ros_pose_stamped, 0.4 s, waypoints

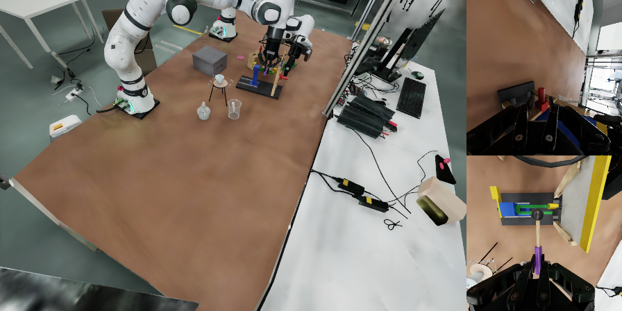R 570 -82 203, 2 -21 -98, 99 13 0, 16. L 658 60 138, 1 -77 -64, 8 -63 77, 41. Camera 860 -1147 876, -22 54 -81, 89 46 7
right_pose: {position: {x: 0.5701, y: -0.0816, z: 0.2027}, orientation: {x: 0.656, y: 0.747, z: -0.071, w: 0.078}}
right_gripper: {position: 0.0157}
left_pose: {position: {x: 0.6575, y: 0.0599, z: 0.1379}, orientation: {x: 0.903, y: 0.040, z: -0.012, w: 0.427}}
left_gripper: {position: 0.0413}

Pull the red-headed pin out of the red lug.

right_pose: {position: {x: 0.5695, y: -0.0808, z: 0.2027}, orientation: {x: 0.654, y: 0.750, z: -0.070, w: 0.078}}
right_gripper: {position: 0.0000}
left_pose: {position: {x: 0.6702, y: 0.0485, z: 0.1279}, orientation: {x: 0.904, y: 0.045, z: -0.001, w: 0.426}}
left_gripper: {position: 0.0418}
